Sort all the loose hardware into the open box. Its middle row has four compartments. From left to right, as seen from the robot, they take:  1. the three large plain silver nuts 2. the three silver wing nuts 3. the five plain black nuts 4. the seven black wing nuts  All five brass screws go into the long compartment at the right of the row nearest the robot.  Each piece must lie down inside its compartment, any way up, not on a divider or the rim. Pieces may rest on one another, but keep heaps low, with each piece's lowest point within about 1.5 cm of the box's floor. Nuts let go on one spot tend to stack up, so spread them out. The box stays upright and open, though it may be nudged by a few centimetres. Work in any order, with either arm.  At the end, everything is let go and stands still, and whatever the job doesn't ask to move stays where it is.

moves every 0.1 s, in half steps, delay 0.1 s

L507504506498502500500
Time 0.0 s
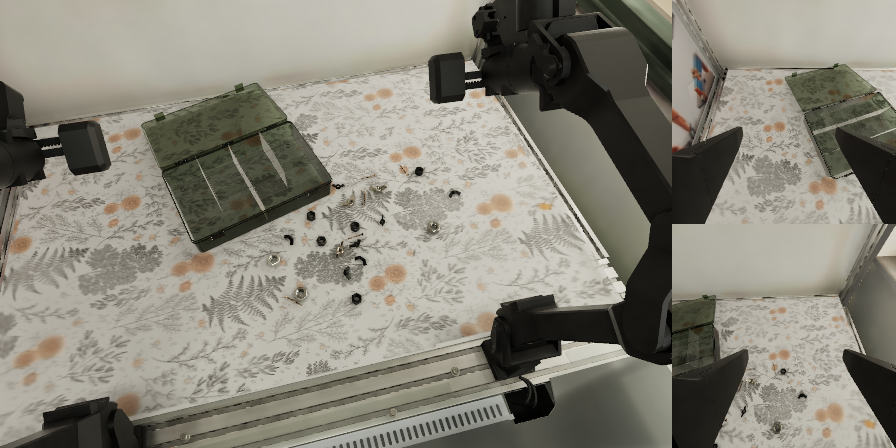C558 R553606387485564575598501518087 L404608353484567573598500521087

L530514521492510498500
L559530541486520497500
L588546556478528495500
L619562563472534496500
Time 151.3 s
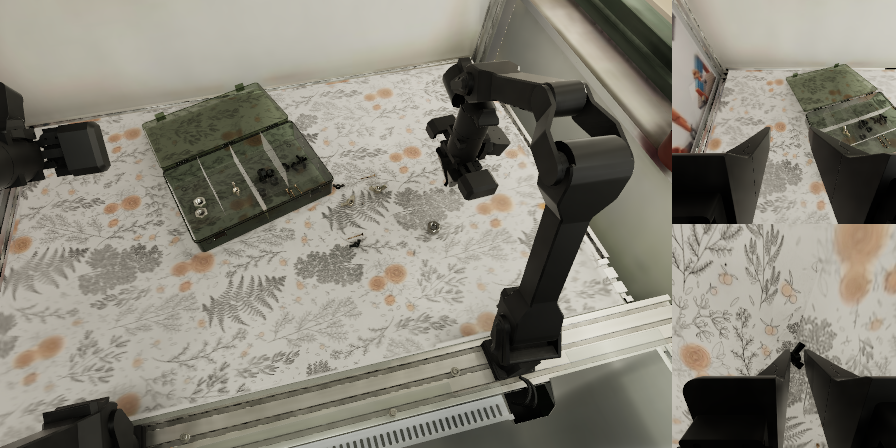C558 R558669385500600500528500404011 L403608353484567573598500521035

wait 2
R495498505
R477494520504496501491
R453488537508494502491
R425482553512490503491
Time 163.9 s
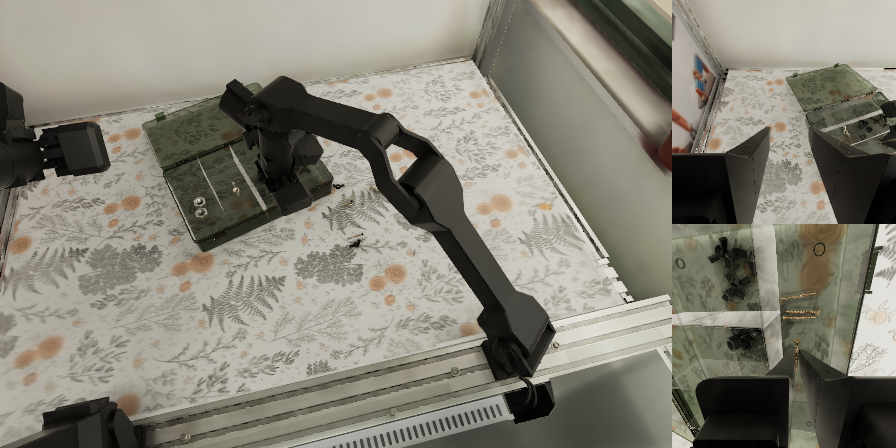C558 R471669381489599511545515412003 L403608353484567573598500521035

R500526500
R500522500
R502512502
R500508500
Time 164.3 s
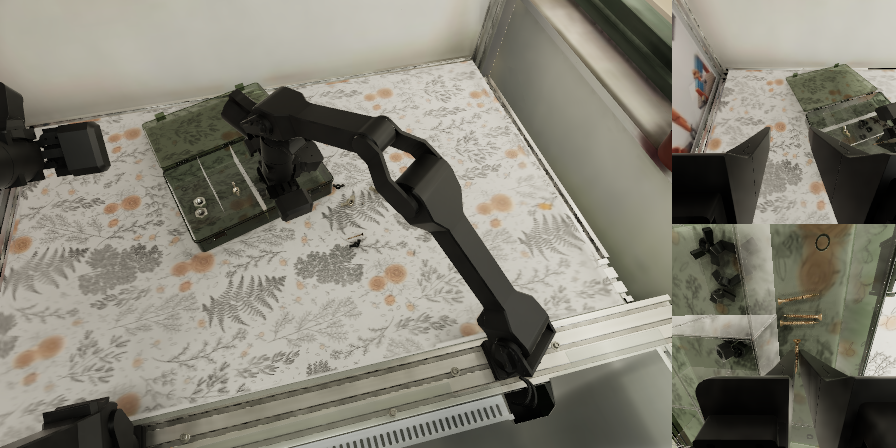C558 R471674381489599511545515412003 L403608353484567573598500521035

R502504500500500500514
R500502500500500500508
R500504498500500500506
R498498500500500500494
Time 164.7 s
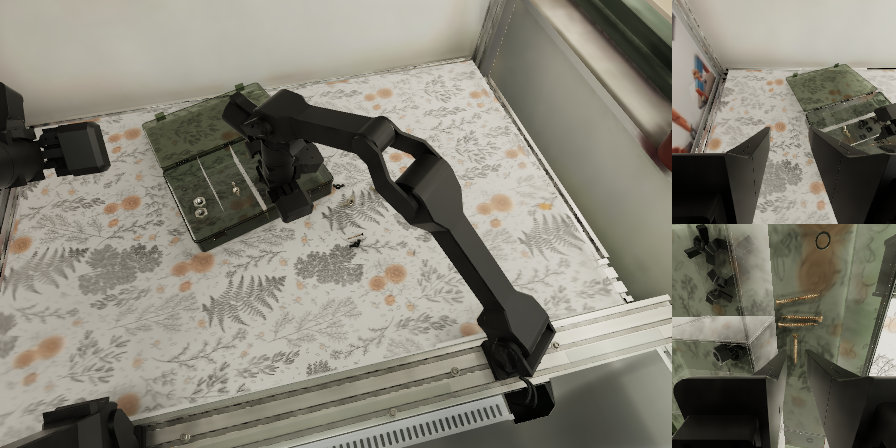C558 R471674381489599511545515412010 L403608353484567573598500521035

R502502500500500500506
hold
hold
hold
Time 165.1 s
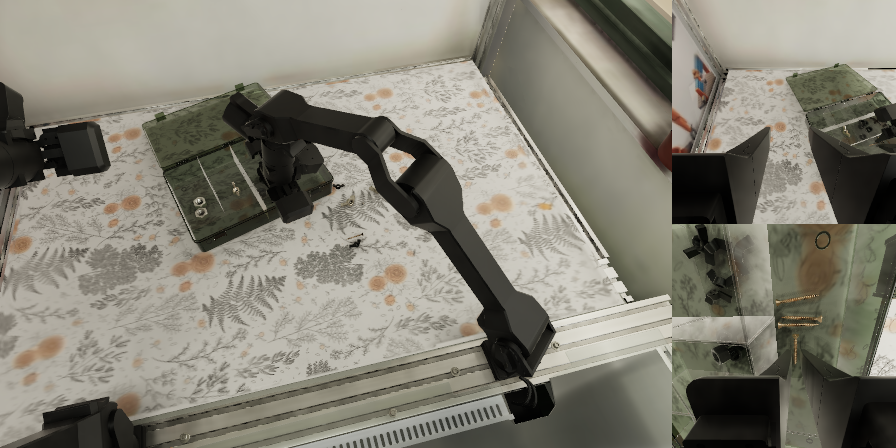C558 R471674381489599511545515412009 L403608353484567573598500521035

hold
R502478500
R504456501
R516434503
R523424505
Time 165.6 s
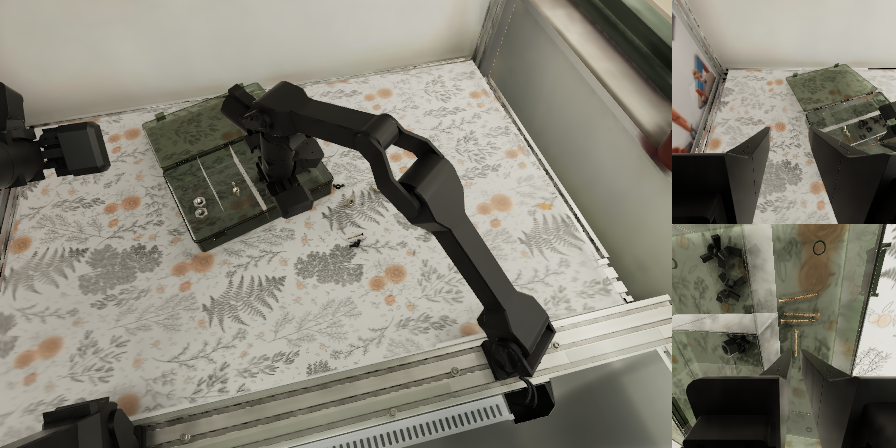C558 R471669381489599512545515412009 L403608353484567573598500521035

R544436505497506497500
R558450506497512497500
R566460508495514497515
R566460506493514496515
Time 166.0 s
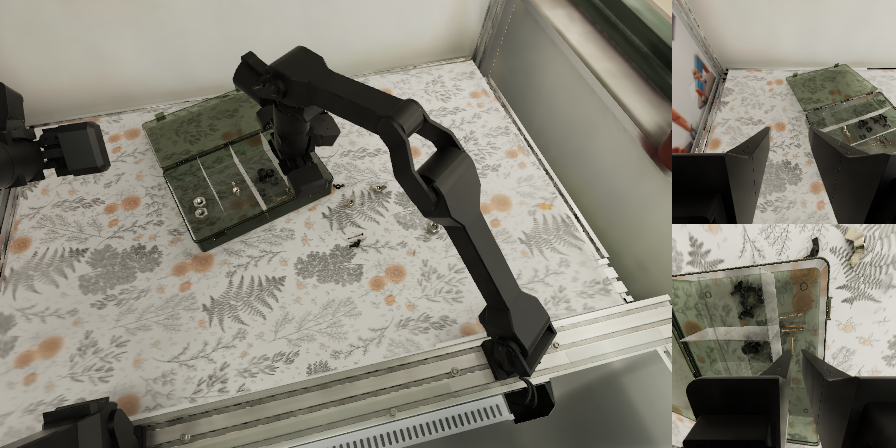C558 R480656382491599511541514410013 L403608353484567573598500521035

R540476505497508497505
R514492501
hold
hold
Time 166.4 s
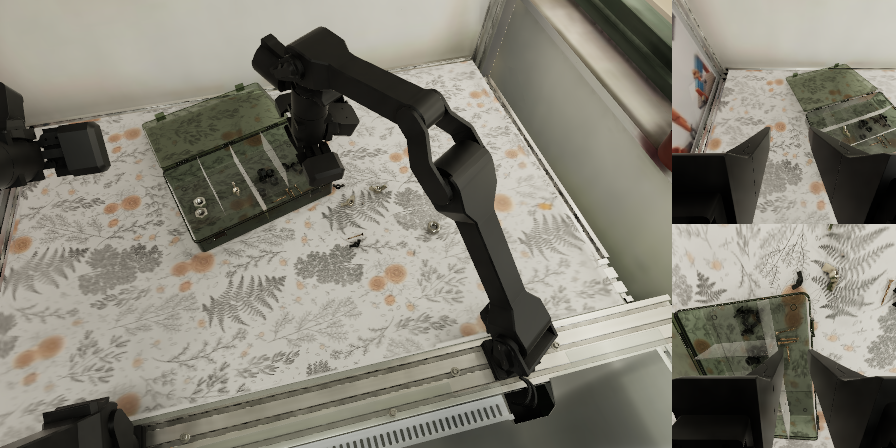C558 R487652383492599509537511408022 L403608353484567573598500521035

hold
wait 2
R509504504500502500500
R534520513497508497500
R568536527493516494500
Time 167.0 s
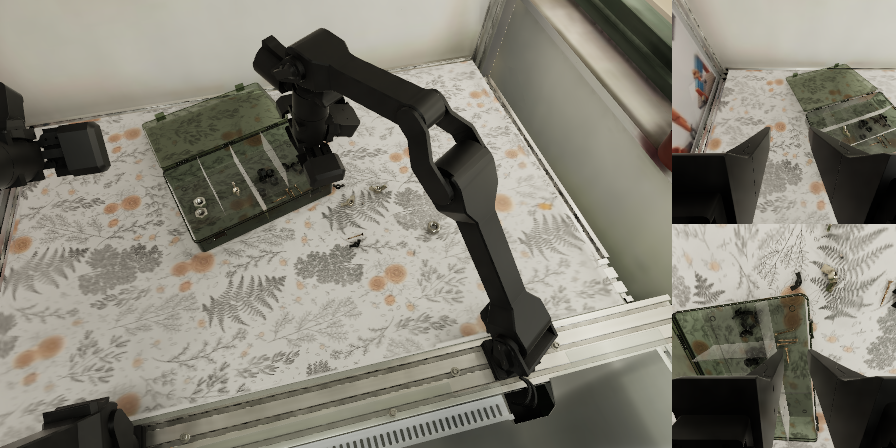C558 R488653383493599508536510407022 L403608353484567573598500521035

R594550529491522492500
R611558524491524492500
R615560515491524494500
R606556502491522494500
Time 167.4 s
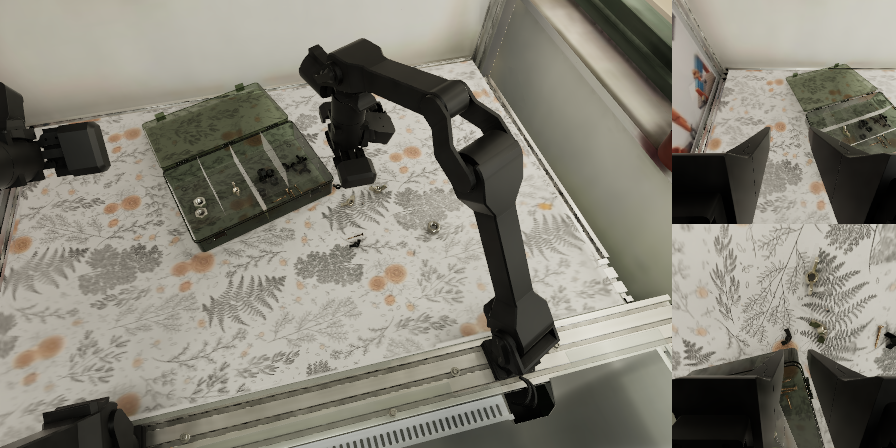C558 R507663388499600503521503402022 L403608353484567573598500521035

R587544494493518496500
R555526493497512497500
R521512496
hold
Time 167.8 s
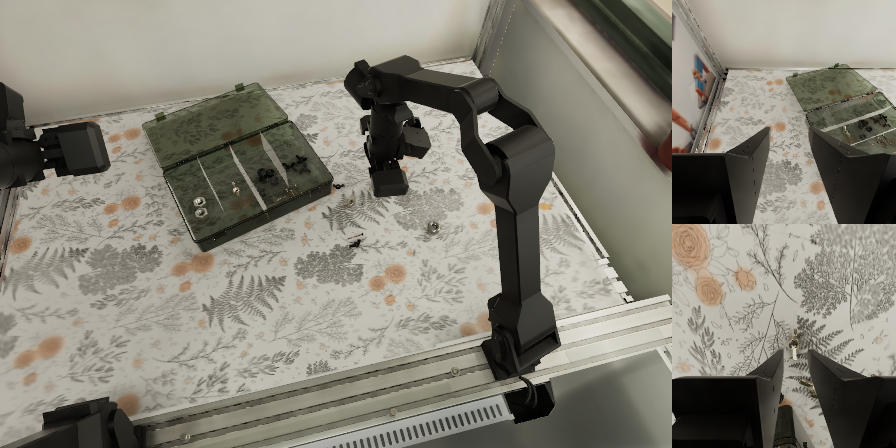C558 R523670387502600499511499401022 L403608353484567573598500521035

hold
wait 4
R500512500
R500520500
R500528500
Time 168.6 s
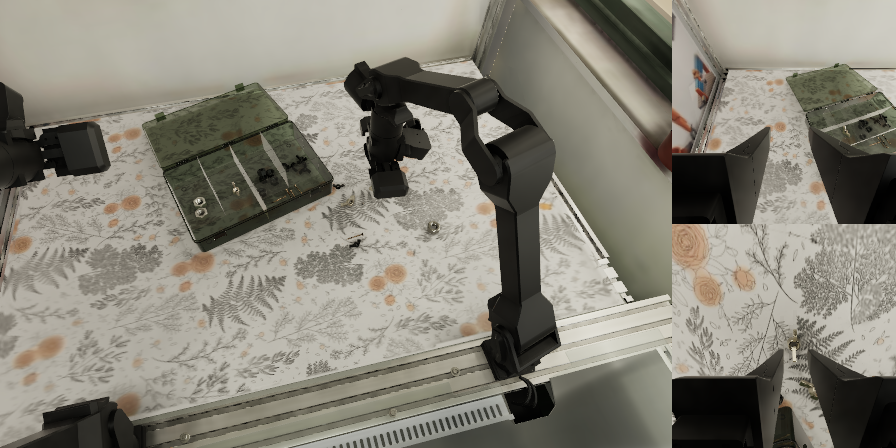C558 R523671387501600499511499401022 L403608353484567573598500521035

R500528500
R500522500
R500516500
R500510500
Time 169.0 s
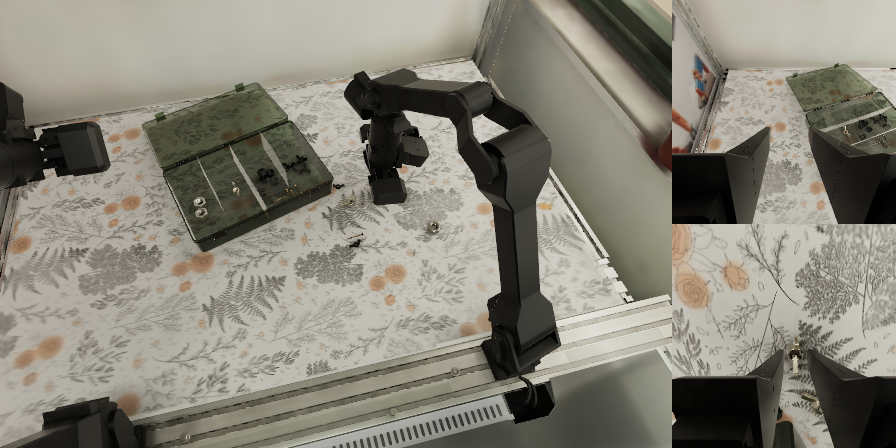C558 R523676387501600499511499401022 L403608353484567573598500521035

R500510500
R500508498
R500502500
R500502500500500500478
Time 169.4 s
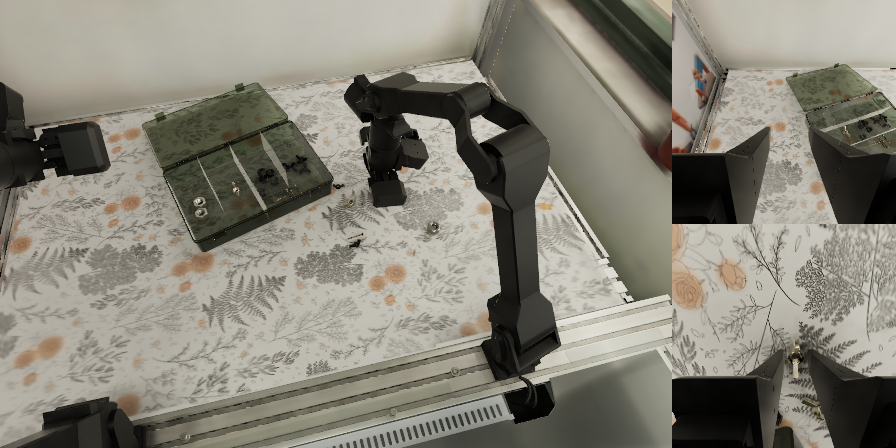C558 R523677387501600499511499401022 L403608353484567573598500521035

R500500502500500500478
R502502500500500500488
R500502500500500500489
R500502498498500500489
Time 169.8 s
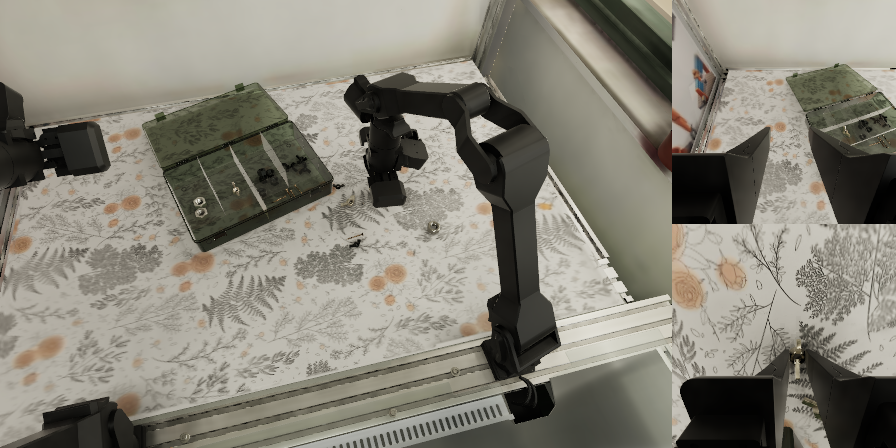C558 R523677387501600500511499401012 L403608353484567573598500521035

R500478500
R500456498
R484444501504488501490
R471442500508478500490
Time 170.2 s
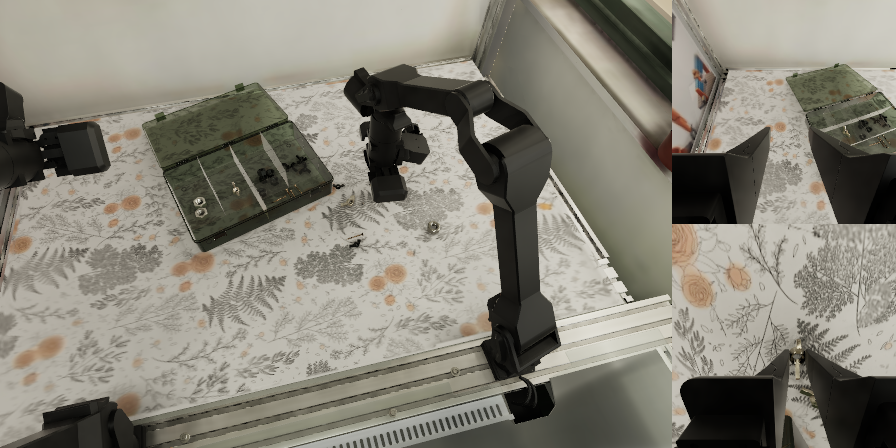C558 R522672387502600499511499401012 L403608353484567573598500521035

R461442500513472499490
R462444498511474498490
R463444500511474498490
R463442500511474498490
